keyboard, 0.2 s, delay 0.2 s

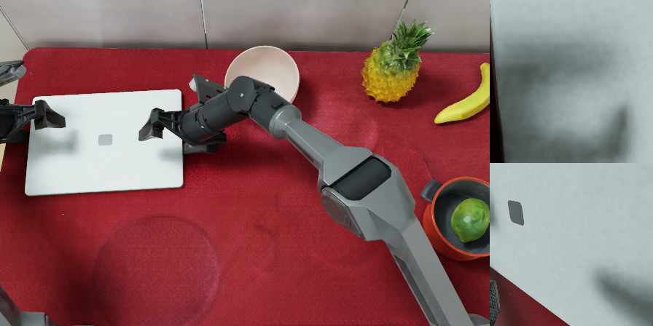R -149 913 404, -72 69 -3, 69 72 6, 99. L -398 923 435, 46 86 23, 87 -49 5, 100. Camera 961, 0 93 37, 100 0 0

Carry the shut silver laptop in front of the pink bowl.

R> a4 r4 L> d3 r4
